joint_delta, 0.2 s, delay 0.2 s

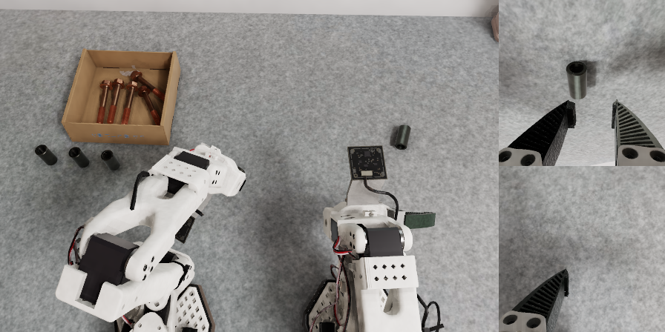R joints -7 -102 91 73 -89, 119 -118 45, 48 3 -88, 2 -100 -2, 111. L joints 14 -25 60 30 83, 179 54 52, 39 -15 -91, 50 86 7, 29. Camera -64 5 566, 44 2 -90, 1 -100 -2

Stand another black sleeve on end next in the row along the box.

L529515503486509501
